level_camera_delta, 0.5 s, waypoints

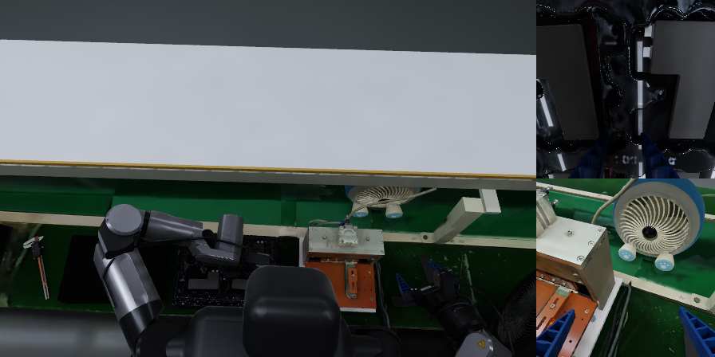R 440 1104 217, -27 57 78, 95 0 32, 101. L -100 1218 260, 0 100 0, -7 0 -100, 30. Camera 1363, 1 91 42, 100 -1 0

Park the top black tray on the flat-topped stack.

L487475503500500500470
